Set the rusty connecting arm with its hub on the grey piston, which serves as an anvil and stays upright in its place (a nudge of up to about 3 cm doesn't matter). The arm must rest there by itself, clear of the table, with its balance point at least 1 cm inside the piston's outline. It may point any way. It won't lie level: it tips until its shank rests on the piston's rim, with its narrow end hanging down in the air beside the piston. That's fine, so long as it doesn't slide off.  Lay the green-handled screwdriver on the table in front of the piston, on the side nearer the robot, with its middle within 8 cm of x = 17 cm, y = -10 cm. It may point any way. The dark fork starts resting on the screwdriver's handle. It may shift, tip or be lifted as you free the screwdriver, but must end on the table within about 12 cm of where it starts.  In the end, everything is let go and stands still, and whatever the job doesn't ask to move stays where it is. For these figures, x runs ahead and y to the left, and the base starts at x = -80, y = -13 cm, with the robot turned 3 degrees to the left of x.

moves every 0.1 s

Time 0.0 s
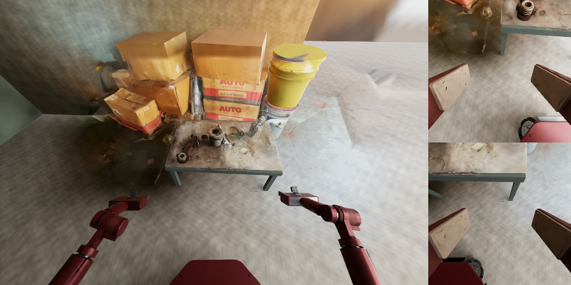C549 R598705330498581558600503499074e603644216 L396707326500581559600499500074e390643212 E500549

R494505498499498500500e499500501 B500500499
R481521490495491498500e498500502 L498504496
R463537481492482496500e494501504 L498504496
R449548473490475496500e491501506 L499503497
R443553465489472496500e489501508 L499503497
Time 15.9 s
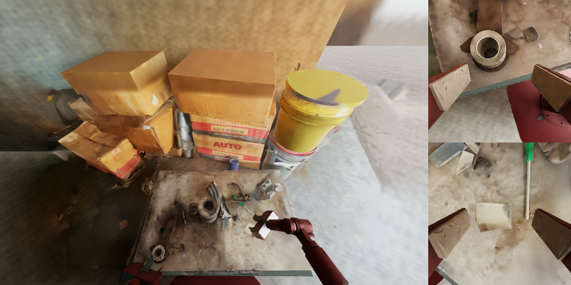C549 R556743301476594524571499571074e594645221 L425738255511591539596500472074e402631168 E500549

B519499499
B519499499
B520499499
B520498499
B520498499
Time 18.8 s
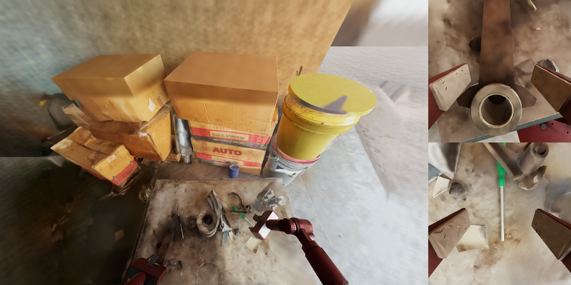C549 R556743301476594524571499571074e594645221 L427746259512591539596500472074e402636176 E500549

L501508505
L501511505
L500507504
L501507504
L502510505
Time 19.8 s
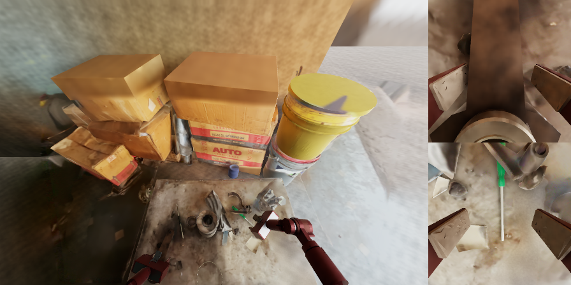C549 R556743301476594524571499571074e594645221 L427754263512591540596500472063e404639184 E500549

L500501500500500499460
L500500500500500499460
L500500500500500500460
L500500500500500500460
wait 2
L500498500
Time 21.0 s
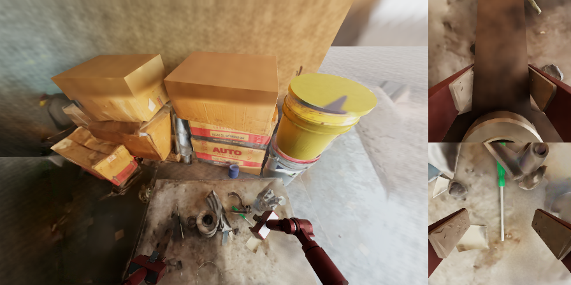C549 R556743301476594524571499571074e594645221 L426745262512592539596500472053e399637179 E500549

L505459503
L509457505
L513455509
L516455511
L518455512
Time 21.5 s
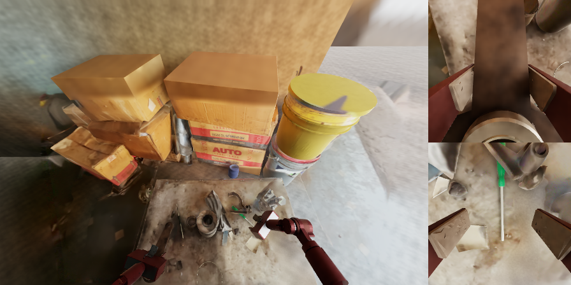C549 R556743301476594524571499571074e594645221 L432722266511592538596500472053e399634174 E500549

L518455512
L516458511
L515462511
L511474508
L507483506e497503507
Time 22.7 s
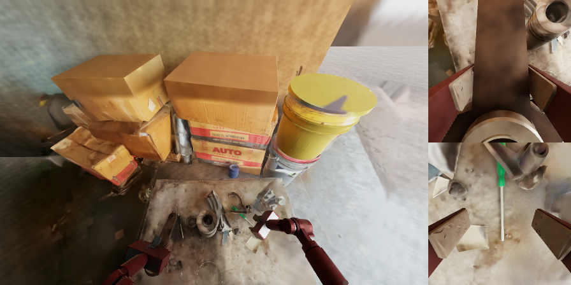C549 R556743301476594524571499571074e594645221 L440703271512592538596499472053e403636178 E500549

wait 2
L507502501e502501503
L526506505498503497490e506506513
L549510509496507493490e510511528
L569512513496510492490e514513542
L580513513495513492490e518513554
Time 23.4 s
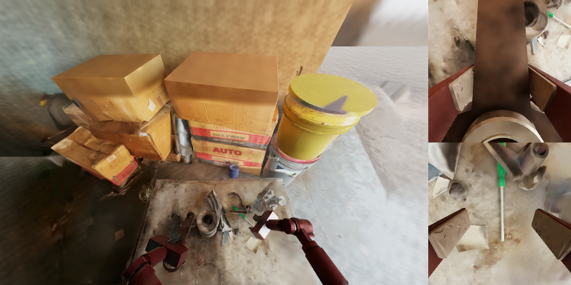C549 R556743301476594524571499571074e594645221 L463708274524592531591489461053e408640191 E500549

L583512514493515493490e521511564
L577511515493515497490e524505572
L565510516493514501490e525498575
L548509520494513505490e526490575
L530507527496510508490e525483572
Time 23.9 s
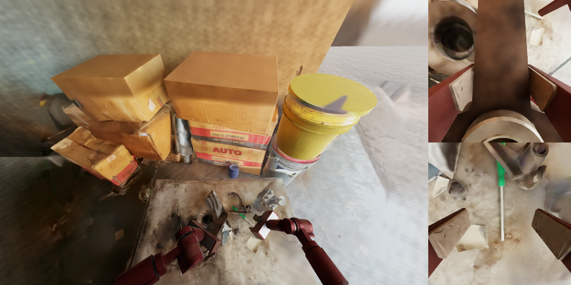C549 R556743301477594524571499571074e594645221 L495714281530595512580482442053e419640224 E500549

L514504535497506510490e524477566
L501500540498503512490e523473559
L493496543500501512490e520472549
L489492541502499510490e516474538
L489491533502498507490e510480527
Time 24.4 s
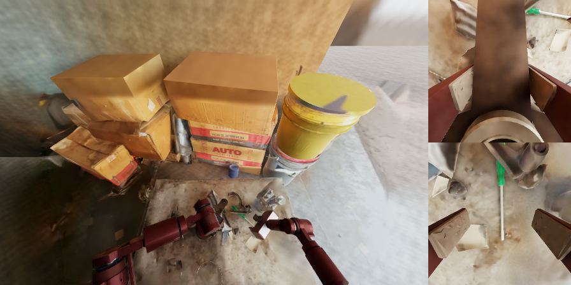C549 R556743301477594524571499571074e594645221 L495714302510599509579497439053e430627253 E500549

L492494520501498504490e506488515
L496497508e503495505
hold
hold
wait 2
L500501500
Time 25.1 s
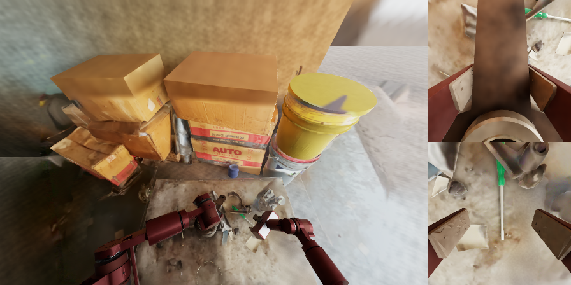C549 R556743301477594524571500571074e594645221 L493713305508599510580500440053e431624256 E500549

L500502500
L500504501
L500507501
L499508501e500495507
L499509502e499494509
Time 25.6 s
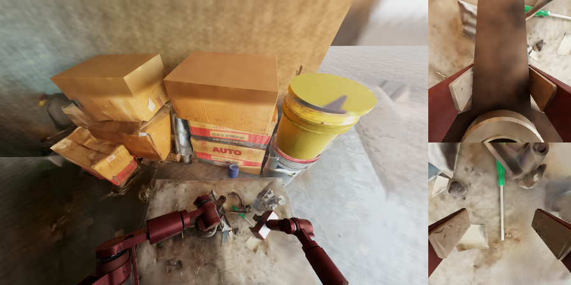C549 R556743301477594524571500571074e594645221 L493717305508599510580499440053e432623257 E500549

L498509503
L499508503
L500508501
L499509501
L499508501
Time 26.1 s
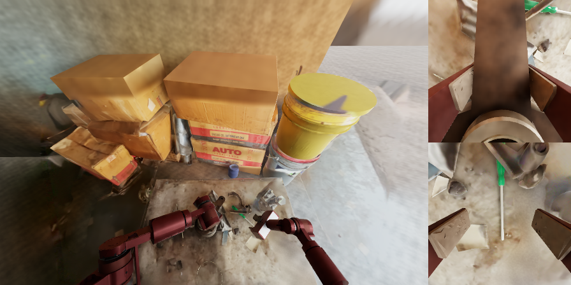C549 R556743301477594524571500571074e594645221 L493721306508599510580500440053e434622257 E500549

L500506501e503494505
L501504501e502494506
L499504501
L499503501
L500503500
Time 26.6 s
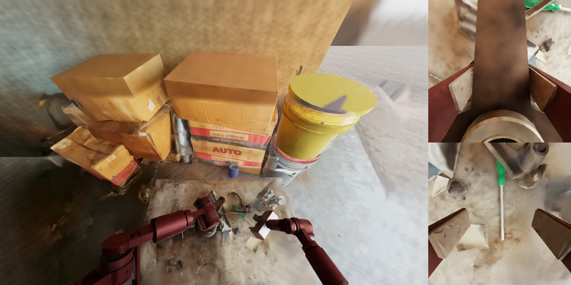C549 R556743301477594524571500571074e594645221 L493723306508599510580499440053e436620258 E500549

L500502501
L500502501
L500503500e501496505
L500503500e500495506
L499502502
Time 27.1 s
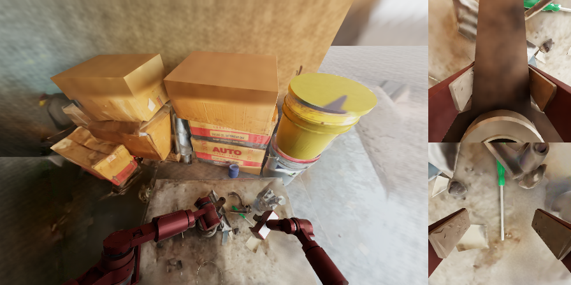C549 R556743301477594524571500571074e594645221 L493724306508599510579499439053e437619259 E500549

L499503501
L499503500
L498503500
L498503501
L499504501
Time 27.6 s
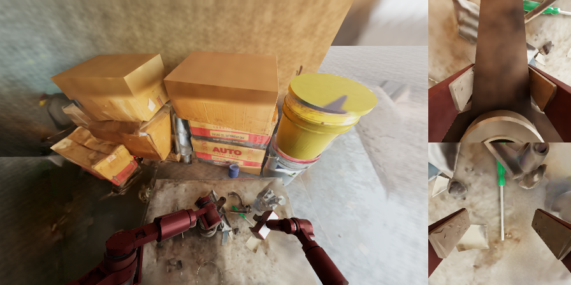C549 R556743301477594524571500571074e594645221 L494724308509599511579500439053e440618259 E500549

L500500500
L500500500
L493507496
L497502498
L498499500
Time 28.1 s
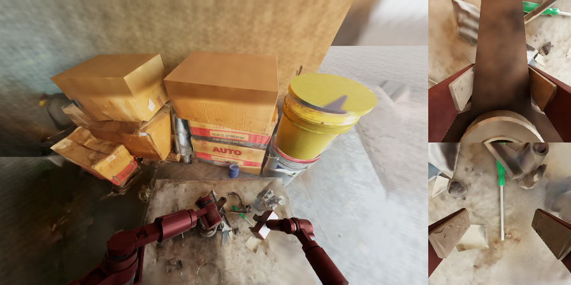C549 R556743301477594524571500571074e594645221 L495725308509599511579500439053e440617259 E500549

hold
L498500500500500500522
L498501499500500500522
L499501500500500500513
hold
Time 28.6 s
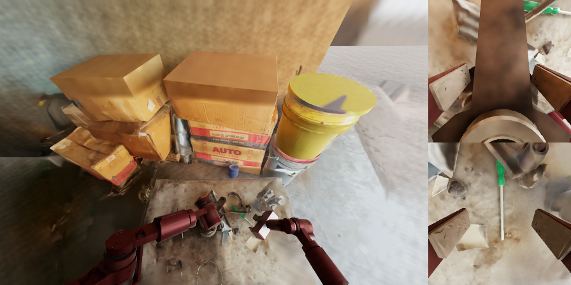C549 R556743301477594524571500571074e594645221 L494725308509599511580500439075e439618259 E500549

hold
hold
L500487500
L500475500
L495462502
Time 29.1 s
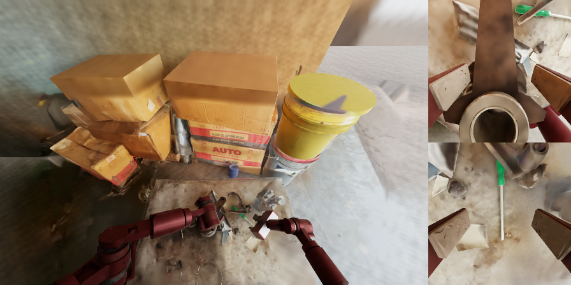C549 R556743301477594524571500571074e594645221 L495717305510599510580498439075e431619263 E500549

L496453500
L487452495e462491525
L480453489e459491522
L473456486
L471459483
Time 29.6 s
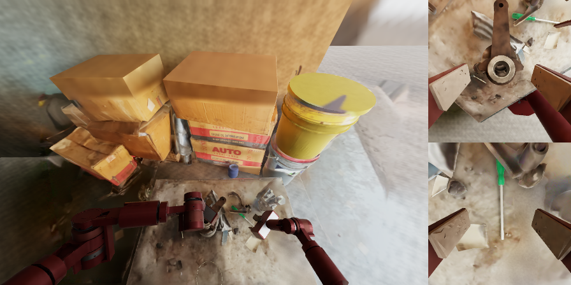C549 R556743301477594524571500571074e594645221 L486693299510599510579498439075e411616273 E500549

L476469486
L483478490
L492489495
L497497499
hold
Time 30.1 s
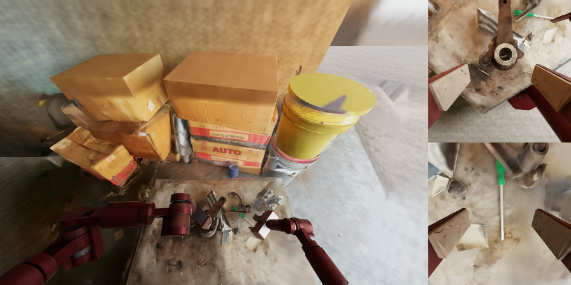C549 R556743301477594524571500571074e594645221 L480685296509599510579499439075e403616274 E500549

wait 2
R499501501500500500495
R498503503500500500495
R496506505500499500488
R495508507500499500489
R494509508500499500483
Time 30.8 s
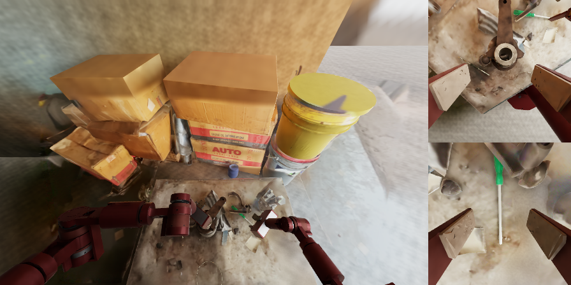C549 R556746302477595523570500571057e593644225 L480685296509599510579499439075e403616274 E500549

R494510508500499500486
R495506506500500500495
R495506507500500500486
R495509507500499500487
R496506506
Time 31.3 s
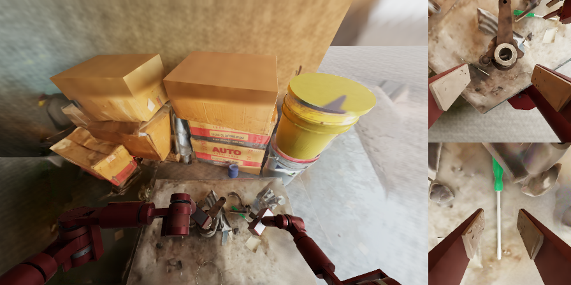C549 R553751306477595523570500572037e589643232 L480685296509599510579499439075e403616274 E500549

R496506505500500500493
R495509505500499500493
R495510506
R496510505
R497509504
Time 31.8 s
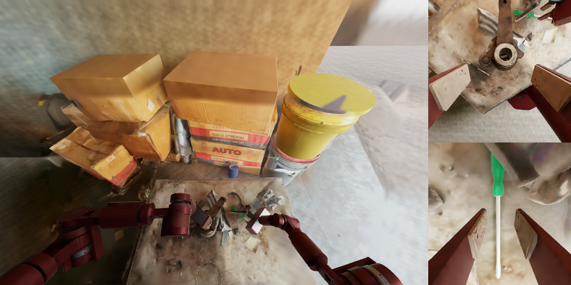C549 R551756307477595522569500573031e586641239 L480685296509599510579499439075e403616274 E500549

R497508504
R497505503
R498502503
R499501501500500500469
R500500501500500500469
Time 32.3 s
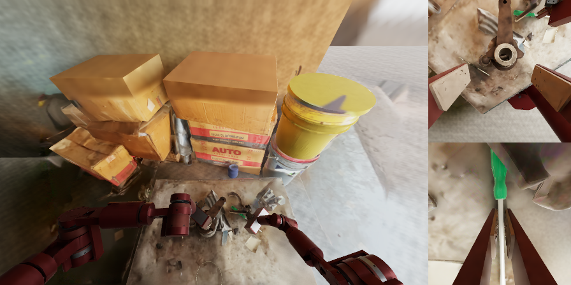C549 R550758308477595522569500573007e584639243 L480685296509599510579499439075e403616274 E500549

R500500500500500500493
R500500500500500500495
R500500500500500500495
R500500501500500500495
R502500498
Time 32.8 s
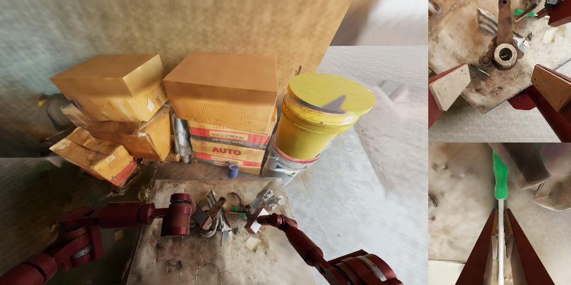C549 R550758308476595522568500573006e584639242 L480685296509599510579499439075e403616274 E500549

R505499496
R508500492
R510500491
R511500490
R506500494
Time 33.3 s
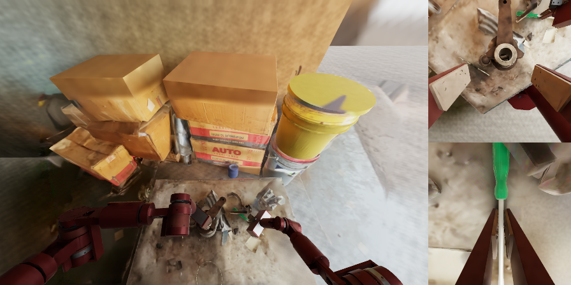C549 R552758305476594522568500573006e587642236 L480685296509599510579499439075e403616274 E500549

R506500494
R509500492
R511500490
R510500490
R510500490
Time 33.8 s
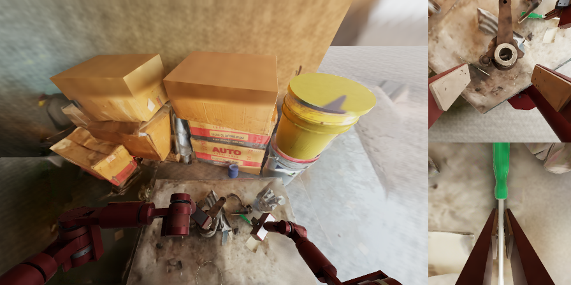C549 R557758301476594522568500573006e590643231 L480685296509599510579499439075e403616274 E500549

R510500490
R510500490
R510500491
R510500490
R510500490
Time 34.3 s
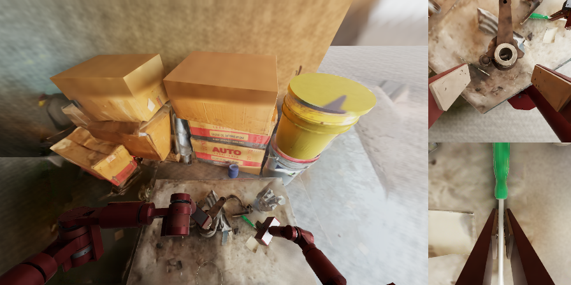C549 R562758296476594522568500573006e594644225 L480685296509599510579499439075e403616274 E500549

R511500490
R510500491
R510500490
R510500490
R510499490
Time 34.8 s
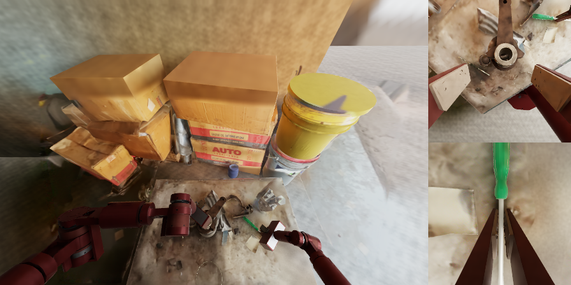C549 R567757290476594522568500573006e598645218 L480685296509599510579499439075e403616274 E500549

R510499491
R510497491
R510495491500498500495
R509494491
R509494491500498500495
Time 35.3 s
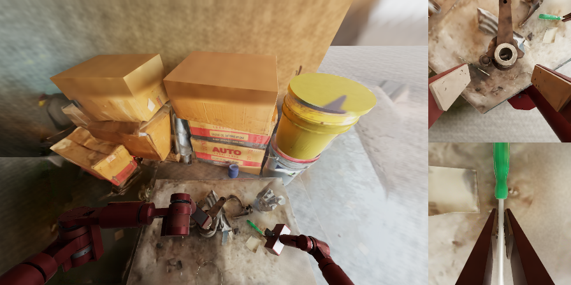C549 R572755286475594522567500575006e603644212 L480685296509599510579499439075e403616274 E500549

R507495492
R513485487500495500495
R520474482500491500495
R522473480500491500495
R519475481500491500495
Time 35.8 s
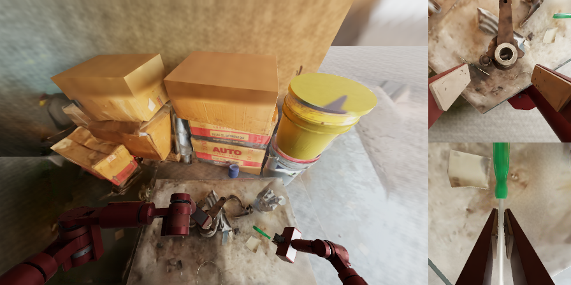C549 R580745278473594519557500582006e613642203 L480685296509599510579499439075e403616274 E500549

R514482486500494499495
R509489492500497500495
R504495497
R502499499
hold
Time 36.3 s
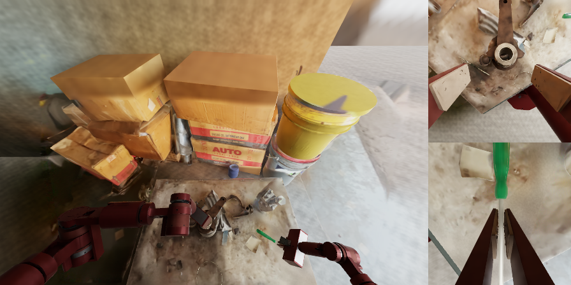C549 R584741275472594518553500585006e616641199 L480685296509599510579499439075e403616274 E500549

hold
R492504498e494502501
R469514493498500499495e479507504
R439525488496500499495e459511509
R411527484496498500495e443512513
R392521482498496500495e433508514
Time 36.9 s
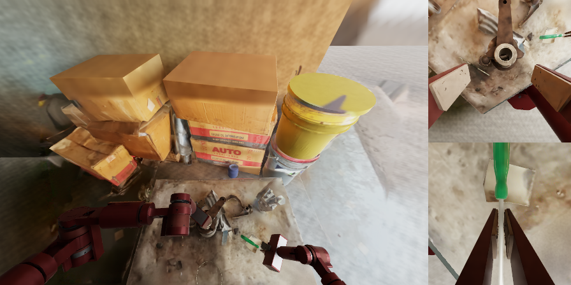C549 R556751268474596512553504585006e600644202 L480685296509599510579499439075e403616274 E500549

R381511483500494500495e428502514
R381499484502492501495e429496514
R393488487504491502495e438491511
R415484490505492502495e452490507
R448488495503494501495e471492505
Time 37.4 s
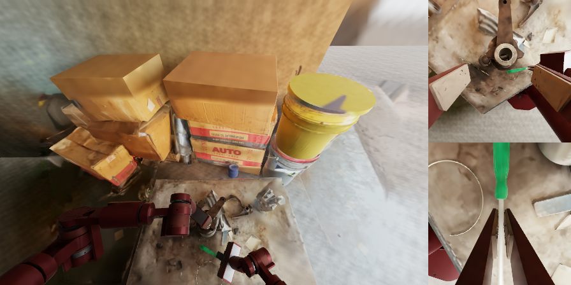C549 R503748260470595513541501591006e570642207 L480685296509599510579499439075e403616274 E500549

R480494498e489497502
R496498501
hold
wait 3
R500503500
R500505500
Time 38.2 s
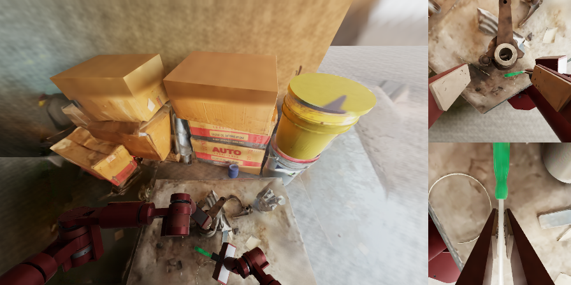C549 R500748260470594513539500592006e566641209 L480685296509599510579499439075e403616274 E500549

R500508500
R500511500
R500511501
R500511501
R499511501
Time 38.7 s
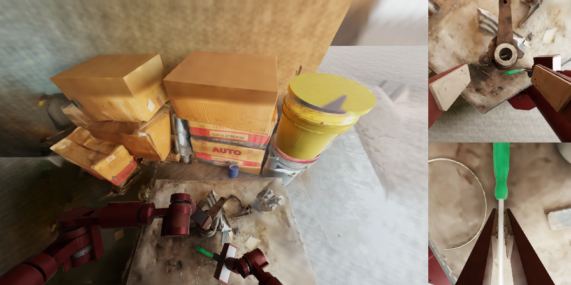C549 R502755260470595513540500592006e566641213 L480685296509599510579499439075e403616274 E500549

R499511502
R500508502
R500506501e502501508
R500503500501500500523
R501501501501500500523
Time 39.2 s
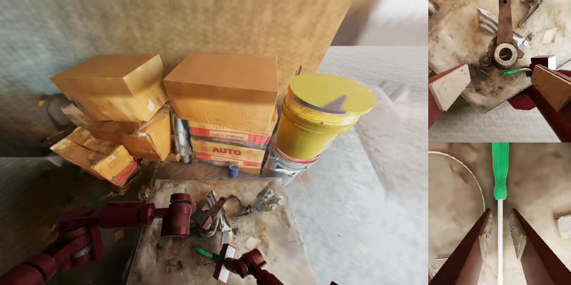C549 R501758260470594513539500592024e565640217 L480685296509599510579499439075e403616274 E500549

R500500500500500500508
hold
hold
hold
R500497500
R500493500
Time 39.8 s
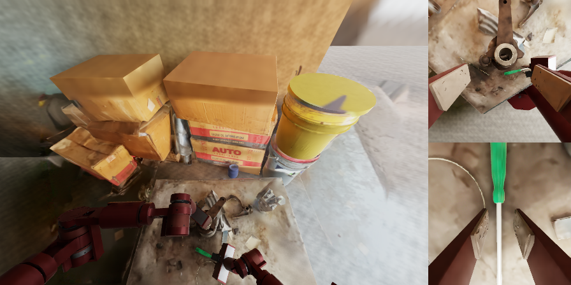C549 R500756261469594514539499592028e566641216 L480685296509599510579499439075e403616274 E500549

R502485499
R505479498
R511472495500500500514
R515466493500500500514
R520463490499500500519
